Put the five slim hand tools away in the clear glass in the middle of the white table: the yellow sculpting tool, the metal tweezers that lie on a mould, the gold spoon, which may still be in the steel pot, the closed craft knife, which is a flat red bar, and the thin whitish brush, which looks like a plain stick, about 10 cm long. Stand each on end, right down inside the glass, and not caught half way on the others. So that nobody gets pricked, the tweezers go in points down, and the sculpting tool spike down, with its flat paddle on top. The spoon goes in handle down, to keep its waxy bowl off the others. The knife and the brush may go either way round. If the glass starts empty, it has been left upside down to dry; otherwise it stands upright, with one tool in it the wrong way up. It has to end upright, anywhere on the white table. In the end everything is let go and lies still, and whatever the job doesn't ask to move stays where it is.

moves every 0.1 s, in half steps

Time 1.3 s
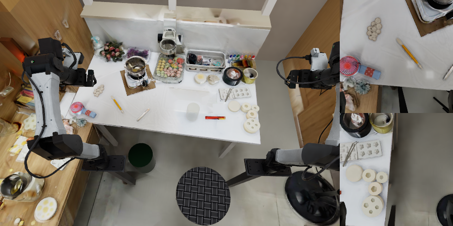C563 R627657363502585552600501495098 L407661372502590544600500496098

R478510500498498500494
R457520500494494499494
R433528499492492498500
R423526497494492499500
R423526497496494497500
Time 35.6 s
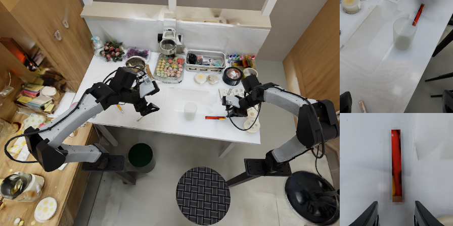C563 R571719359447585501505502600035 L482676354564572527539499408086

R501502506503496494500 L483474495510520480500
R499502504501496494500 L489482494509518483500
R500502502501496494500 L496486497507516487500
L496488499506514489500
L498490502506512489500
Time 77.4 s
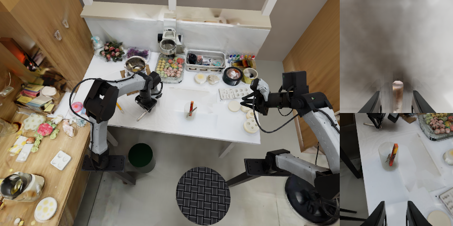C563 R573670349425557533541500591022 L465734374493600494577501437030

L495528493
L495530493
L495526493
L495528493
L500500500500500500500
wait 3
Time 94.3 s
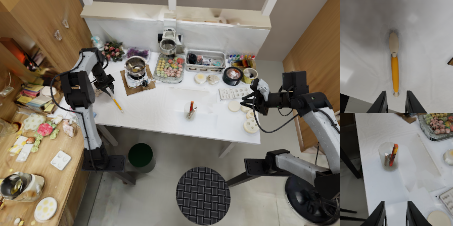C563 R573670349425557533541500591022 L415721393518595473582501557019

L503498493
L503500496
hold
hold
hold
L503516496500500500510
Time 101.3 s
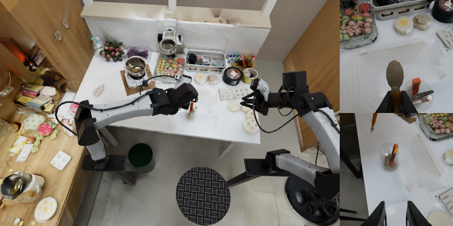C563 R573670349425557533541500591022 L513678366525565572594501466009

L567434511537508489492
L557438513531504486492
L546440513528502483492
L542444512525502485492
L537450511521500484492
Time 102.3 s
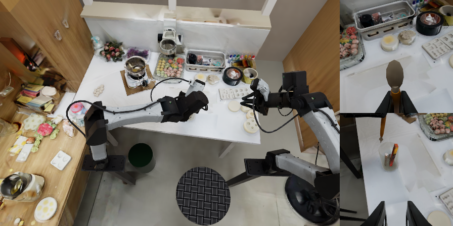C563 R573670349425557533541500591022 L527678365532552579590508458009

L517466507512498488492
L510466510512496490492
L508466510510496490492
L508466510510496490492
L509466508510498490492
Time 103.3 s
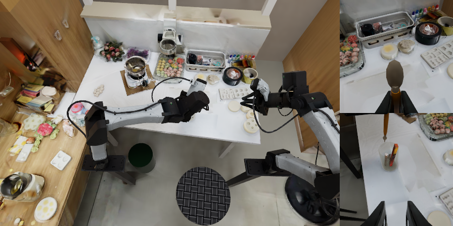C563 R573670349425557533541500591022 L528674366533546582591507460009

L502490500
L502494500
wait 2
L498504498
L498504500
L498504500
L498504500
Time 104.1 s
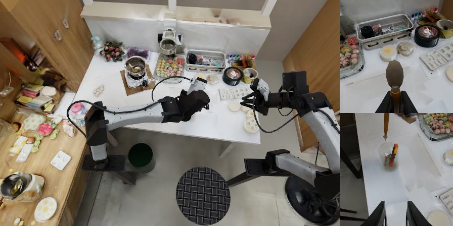C563 R573670349425557533541500591022 L529673366533545583591506460009

L498504498
hold
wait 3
L496516497504496499492
L493532497511490498492
L488556498513488498492
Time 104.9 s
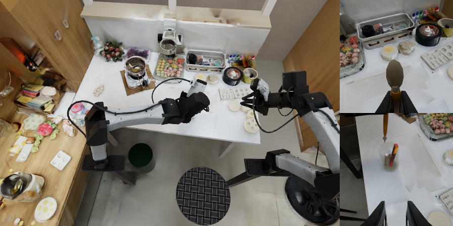C563 R573670349425557533541500591022 L528676365532544584592508461009

L485570503513486496492
L488570512509488494492
L490570518508490491492
L492572521506494491492
L491570523505494493492
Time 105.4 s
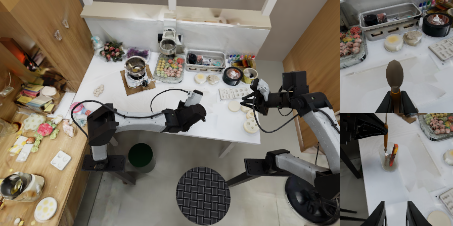C563 R573670349425557533541500591022 L526691365529542586593510464009

L495548517503496493492
L494540519503496494492
L492536521503496494492
L490542522
L488546520
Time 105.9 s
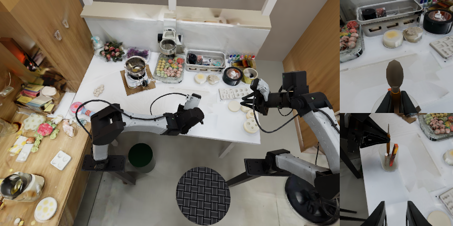C563 R573670349425557533541500591022 L526698366529540587593507465009

L489536516
L489528514
L491526515
L489532514
L489536514
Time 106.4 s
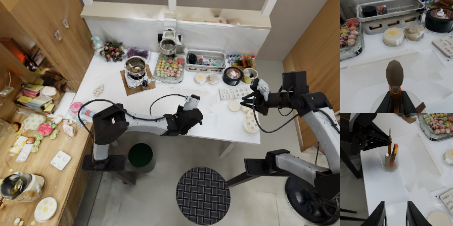C563 R573670349425557533541500591022 L526701367529539587594506466009

L489538512
L489532512
L489526512
L489520512
L490518510
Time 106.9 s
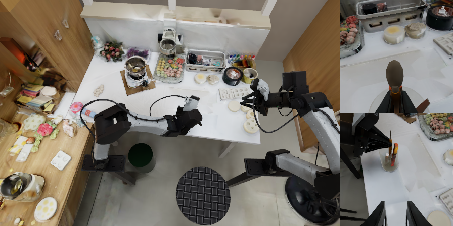C563 R573670349425557533541500591022 L525703368529539588594506466009

L490518510
L490520508
L492518509
L497512504
L500504500
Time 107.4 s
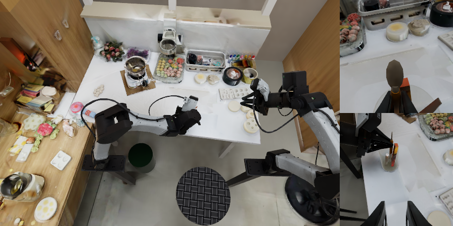C563 R573670349425557533541500591022 L524706369528539588594508466009

hold
hold
hold
hold
L500498500500500500515
L500498500500500500514
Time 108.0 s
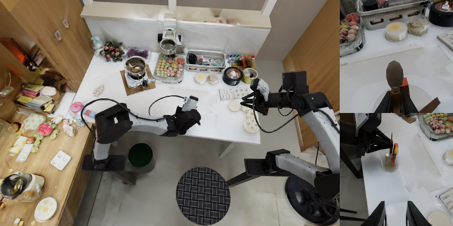C563 R573670349425557533541500591022 L524706369529539587594508466015

L500498500500500500512
hold
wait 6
L494484487
L491470474
L472446464501502504500
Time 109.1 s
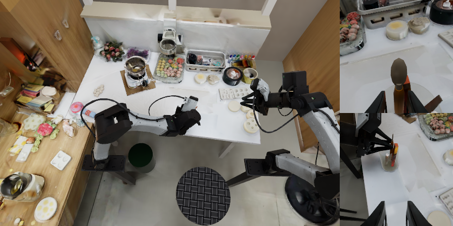C563 R573670349425557533541500591022 L523706368528541587593509466021

L455422461503502507500
L439426488504504511500
L431448521504506519500
L426480545503508529500
L443500540501508527500
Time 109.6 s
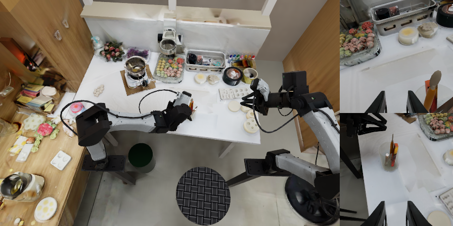C563 R573670349425557533541500591022 L512696370527541587592517464021

L450498539501510525500
L454490538501514525500
L446484549503516525500
L455480544502514519500
L455480542502516521500
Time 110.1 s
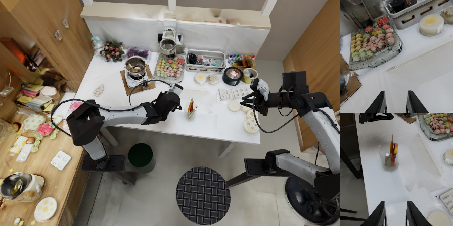C563 R573670349425557533541500591022 L501697380523546586586531460021

L459482541502518521500
L448482549503518525500
L456484538502514521500
L458486539504516521500
L458486539502518523500
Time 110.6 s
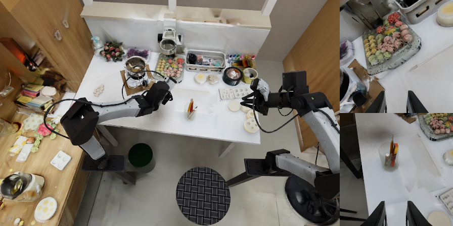C563 R573670349425557533541500591022 L491697390522549584578543455021

L448484549503518525500
L456482540502516519500
L462476539504518519500
L463474542504520521500
L453470554506518524500
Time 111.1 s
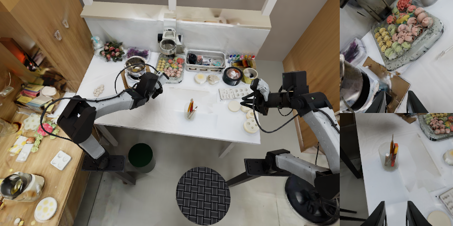C563 R573670349425557533541500591022 L478699400519554582567554449021

L465464546507516518500
L470464547507516516500
L477470544505518517500
L475474546505516517500
L476480542503514515500
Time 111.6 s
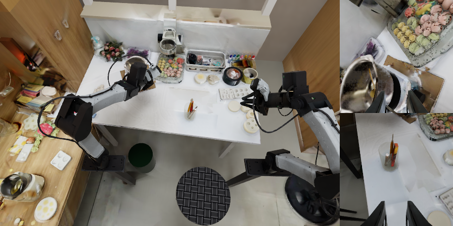C563 R573670349425557533541500591022 L469695409517554583558562448021

L483492533502514513500
L493494523500512510500
L498492520500510508500
L500488520503508505500
L500486520503506505500
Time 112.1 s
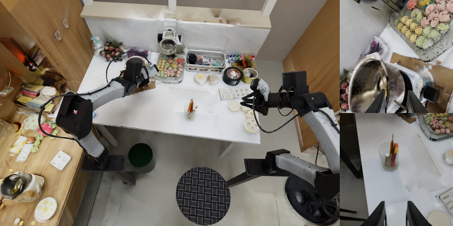C563 R573670349425557533541500591022 L464695413516556582550567445021

L498488522504506503500
L498486522504506503500
L498486522502506502500
L500484520
L505486515
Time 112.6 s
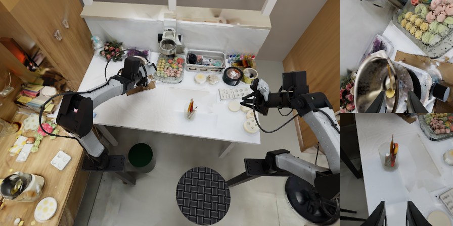C563 R573670349425557533541500591022 L462695416516556581547568444021

L508488510
L509490508
L509490508
L509488508
L507490507
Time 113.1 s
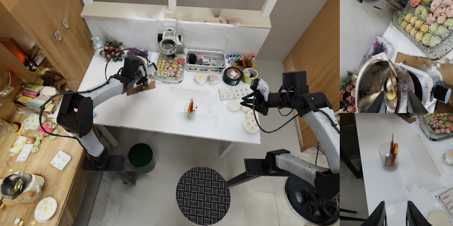C563 R573670349425557533541500591022 L463695416517556581546568443021

L505492505
hold
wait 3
L498508510
L496514522
L496520532
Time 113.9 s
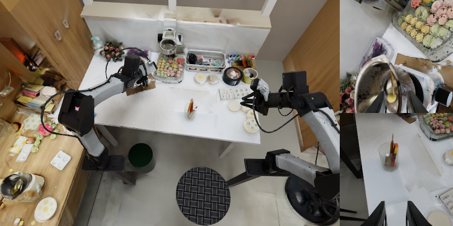C563 R573670349425557533541500591022 L463695418517556581546568443021

L500516533
L506506530506500499500
L509496526509502498500
L510494524509502498500
L508494524509502498500
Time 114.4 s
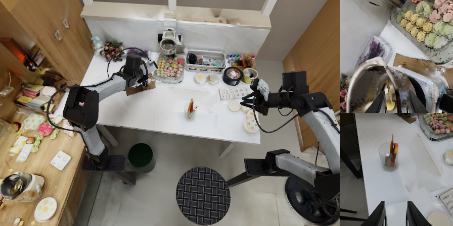C563 R573670349425557533541500591022 L463700423517558580547567442021

L506496524506500499500
L506498522506500499500
L506496520506502499500
L504494513506502499500
L502492509506502499500
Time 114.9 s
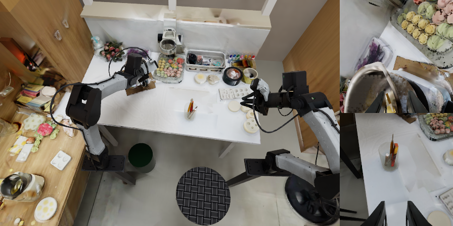C563 R573670349425557533541500591022 L463702425517557580547567442021

L502488509506500499500
L503488507506500499500
L503490507
L503492505
L502494502
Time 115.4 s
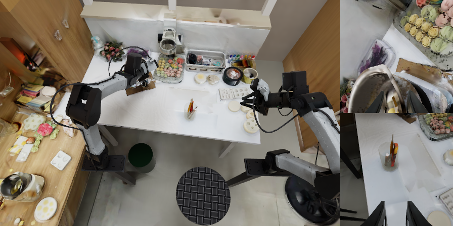C563 R573670349425557533541500591022 L464700426517555581547568444021

hold
hold
hold
hold
L500502498500500500478
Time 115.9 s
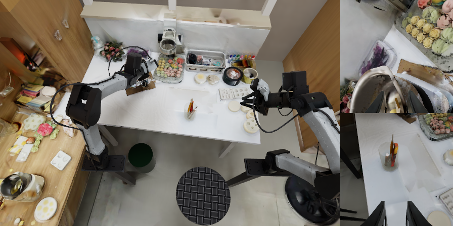C563 R573670349425557533541500591022 L464700426517555582547568444015

L500502498500500500478
L502502498498500500492
L500504498
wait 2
R491502506491500504500 L503488494502504500497
R481504515484502507500 L506472489504508501497
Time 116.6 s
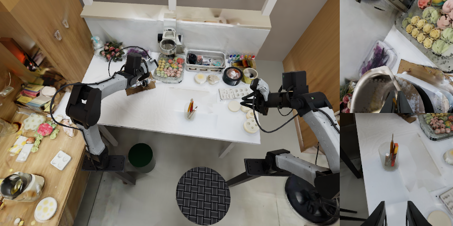C563 R573671349425557532541502591022 L464700426517555582547569444003

R473504521478502510500 L510444480510514500497
R467498524479502512500 L514416472515518499497
R467490524481502515500 L515390464519522498497
R474486517488502512500 L510410469515518499497
R468488520483502515500 L520422461514524501497
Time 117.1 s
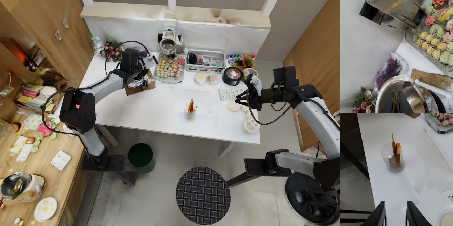C563 R569674354423558526543517589022 L465686424525547585543573447003

R460490527477502516500 L530436453515530505497
R462490525479500516500 L528448452513528505497
R460492529474502517500 L542458441517536505497
R455492530470502519500 L554470433521542508497
R446490534465502522500 L565482425524550511497
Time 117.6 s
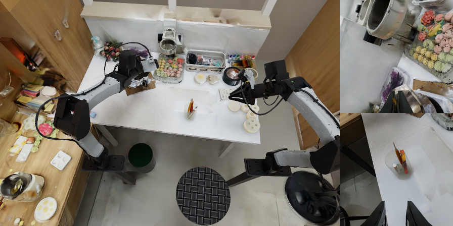C563 R562675359419556517542536583022 L471682416538543582530578446003

R444494538463502523500 L572478422529554510497
R444496536461504523500 L572468424531556508497
R444494536461504523500 L572462424533556506497
R442490538461504523500 L572460424536556505497
R442490538461504523500 L570466422536556503497
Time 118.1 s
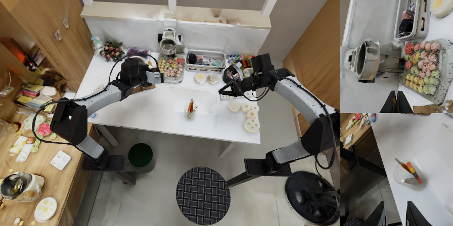C563 R553677368414550507540560569022 L484682403560536571507587450003

R442492538461502523500 L568474422539554497497
R444492538461502523500 L564478423540552492497
R444492538461502523500 L562480422544550484497
R444492536459502523500 L562474424545550480497
R444492536459502525500 L561476426547548477497
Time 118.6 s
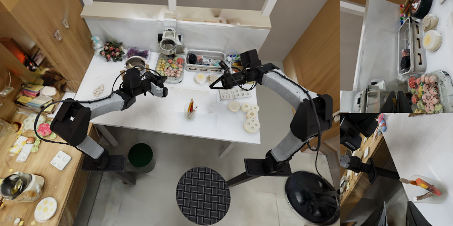C563 R544679376409541498534580550022 L495683391580520556499595468003

R442494538459502525500 L563484429545548476497
R444494538459502523500 L559492426543548476497
R441492540461502523500 L557490426543548476497
R443490540461502523500 L553486425543546476497
R448488537465502522500 L547484428541542477497
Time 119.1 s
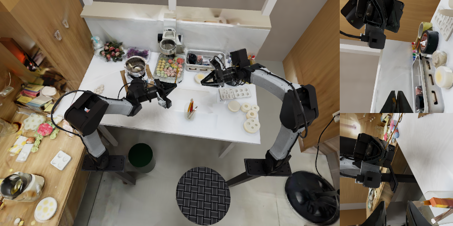C563 R534681383404528493526593525022 L507685380594499534505599488003

R457488530472500519500 L533484437534534482497
R462486527479500516500 L520484451527526485497
R464484526481498515500 L512486461520518490497
R465486524483498513500 L508492469514514492497
R470490519486498511500 L507498473509512496497
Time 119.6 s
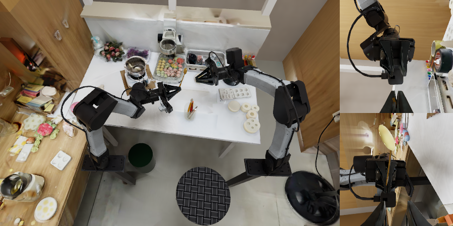C563 R529681388402520491519598509022 L511683374597488521512599500003

R473494515488498512500 L506502481507508497497
R475494513490500510500 L503506484504506499497
R475498513490500510500 L502504488
R475502512488498508500 L502504488
R480506508491498506500 L502506490
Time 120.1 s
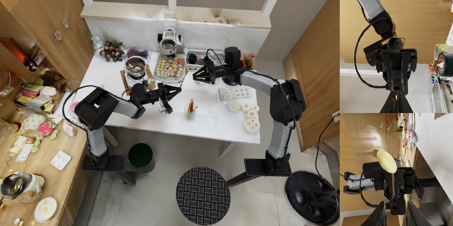C563 R526680391401514490514599501022 L512682373597486518514599503003

R485508505493498503500 L502506490
R489502504 L502508492
R490500500 L501508494
R490500500 L499508496
R490500500 L498508498
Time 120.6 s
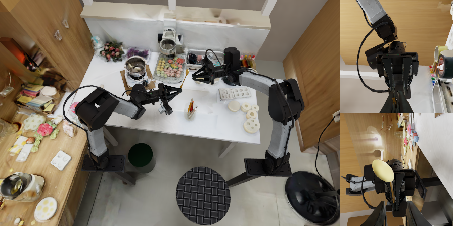C563 R525681391401513490513599498022 L512683372598486517513599503003

R492502500 L500506500
R495502503 L500502500
hold
hold
hold
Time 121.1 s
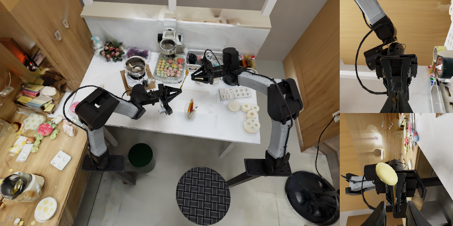C563 R524681392401512489513599499022 L512683372598487517513599502003

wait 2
R491498496502504500500
R481498494504508501500
R471500492502508500500
R469506494500508498500
R474506497498508498500
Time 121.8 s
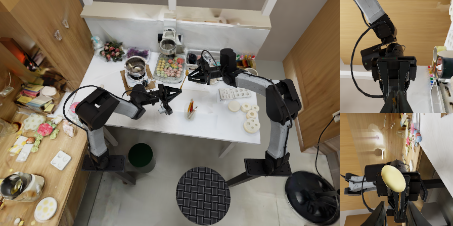C563 R519680390401511489511599501022 L512683372598487517513599502003

R481508502498510498500
R484510507498510498500
R484512507498508498500
R483516505498508498500
R483516505496506497500
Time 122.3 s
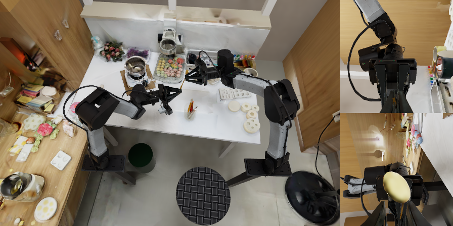C563 R517680389401511491511599502022 L512683372598487517513599502003

R489512506498506498500
R495510507498506498500
R498506510498506498500
R498504510498506498500
R498504510498506498500
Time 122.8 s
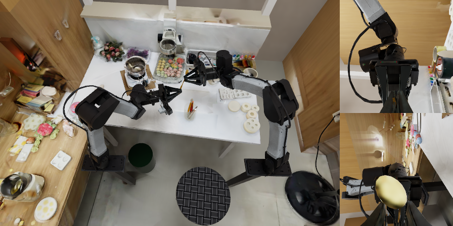C563 R515681389401512491512599501022 L512683372598487517513599502003

R498504508498506498500
R499504506
R500504502
hold
hold
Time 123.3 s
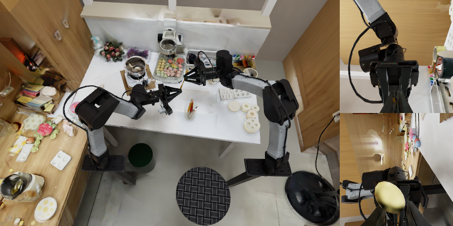C563 R515681391401512494512599501022 L512683372598487517513599502003

R498502498
R498502498
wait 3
R500502498500500500479
R500502498500500500479
R502502498500500500493
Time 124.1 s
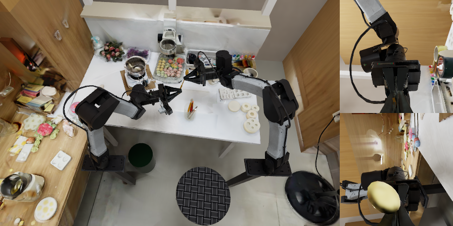C563 R515681390401513494513599500002 L512683372598486517513599503003

R500500498
hold
hold
hold
hold
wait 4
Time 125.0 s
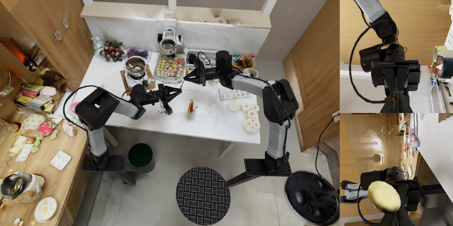C563 R515682390401513494513599500002 L512683372598487517513599502003

hold
L500500500500500500529
L500500500500500500529
L500500500500500500521
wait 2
L500496500
L480498496
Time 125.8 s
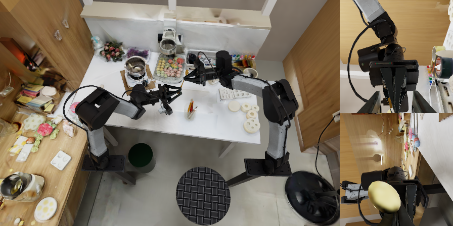C563 R515682390401513494513599499002 L512684372598487517513599502031

L460502494
R502496498507502495499 L433500487496498499500
R503496496514506492499 L415488486492498498500
R503494496512508490499 L431480489494498497500
R505484493521516484499 L454474487482496497500
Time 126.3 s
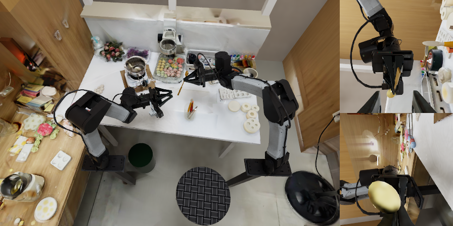C563 R515684390401516495516599502002 L500685369597490521511599497031

R508474489531522477499 L470478486467494500500
R511468488540526473499 L470482486453490503500
R512468490545530470499 L469484490446486506500
R513478494545532468499 L470496496439484509500
R517490497543534466499 L472510499433482511500
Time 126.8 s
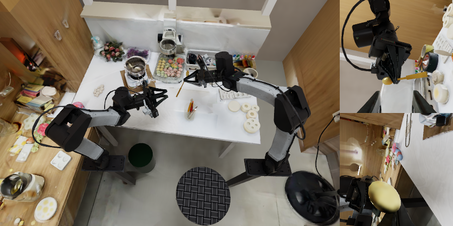C563 R515679386405529513532592522002 L495677364596495526511597477031

R518494500542534463499 L470518498430480513500
R522492502542536463499 L470522498428480513500
R524486503544534464499 L468520496428480513500
R526484503544532462499 L470516496428480513500
R528482503544526460499 L472506497433480511500
